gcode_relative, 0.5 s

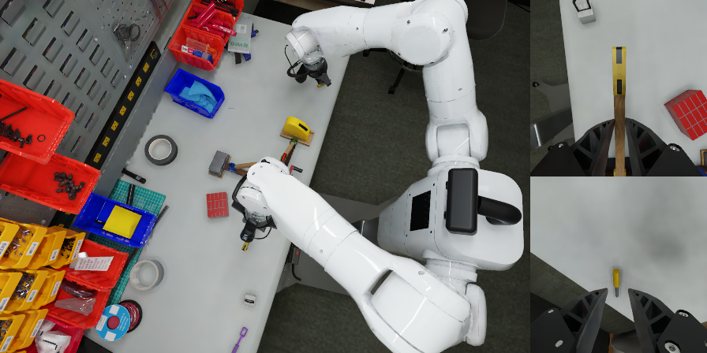R 350 -478 53, -26 -26 -93, 68 -73 1, 22. L 450 103 135, 3 18 -98, 98 -22 -1, 11. Camera 406 179 966, 6 -26 -96, -98 -22 0

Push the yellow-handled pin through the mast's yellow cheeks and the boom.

T1 G91 G1 X-7.2 Y-5.6 Z-23.0 A-0.5 B0.2 C1.2 S21.9
T2 G91 G1 X0.0 Y0.0 Z0.0 A0.0 B0.0 C0.0 S0.0
